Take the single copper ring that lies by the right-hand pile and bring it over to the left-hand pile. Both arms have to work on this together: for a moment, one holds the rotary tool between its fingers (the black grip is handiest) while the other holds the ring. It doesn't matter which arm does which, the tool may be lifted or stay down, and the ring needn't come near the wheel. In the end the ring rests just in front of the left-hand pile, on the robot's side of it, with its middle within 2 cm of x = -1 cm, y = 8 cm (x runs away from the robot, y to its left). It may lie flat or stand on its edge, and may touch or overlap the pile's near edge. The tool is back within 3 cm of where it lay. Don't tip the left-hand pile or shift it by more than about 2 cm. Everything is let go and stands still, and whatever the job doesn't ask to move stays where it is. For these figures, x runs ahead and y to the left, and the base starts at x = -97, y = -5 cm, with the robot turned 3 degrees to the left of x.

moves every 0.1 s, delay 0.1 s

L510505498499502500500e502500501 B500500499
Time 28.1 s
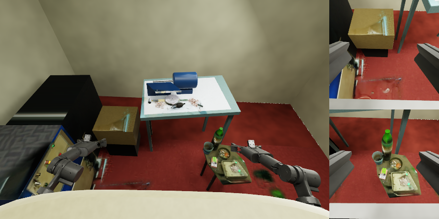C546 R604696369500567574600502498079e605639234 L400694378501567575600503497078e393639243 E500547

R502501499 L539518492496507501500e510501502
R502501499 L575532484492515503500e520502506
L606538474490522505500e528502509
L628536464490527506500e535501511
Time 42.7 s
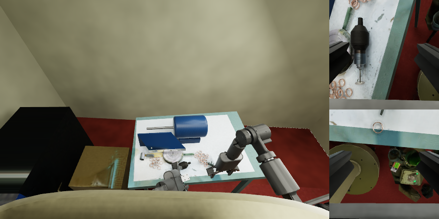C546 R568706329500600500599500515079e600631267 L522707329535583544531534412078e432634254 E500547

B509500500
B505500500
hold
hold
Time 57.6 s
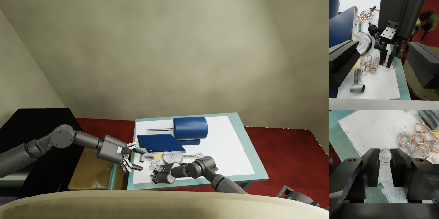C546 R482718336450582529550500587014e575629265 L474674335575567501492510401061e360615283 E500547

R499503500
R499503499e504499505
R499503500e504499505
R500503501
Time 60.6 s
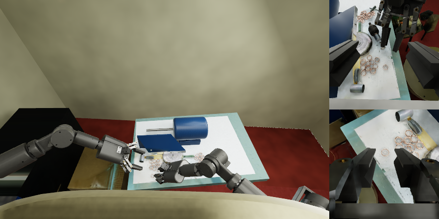C546 R490699331449581529550500586025e589632263 L474674335575567501492510401061e360615283 E500547

hold
hold
hold
hold
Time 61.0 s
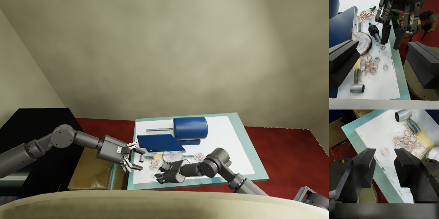C546 R490700331449581529550500586025e590633263 L474674335575567501492510401061e360615283 E500547

hold
hold
hold
hold
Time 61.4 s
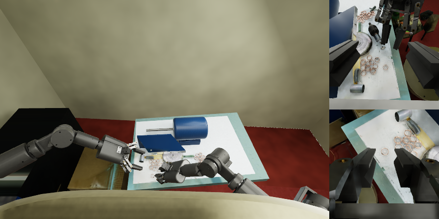C546 R490700331449581529550500586025e590633263 L474674335575567501492510401061e360615283 E500547

hold
hold
hold
hold
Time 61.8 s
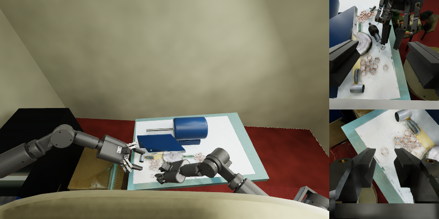C546 R490700331449581529550500586025e590633263 L474674335575567501492510401061e360615283 E500547

done
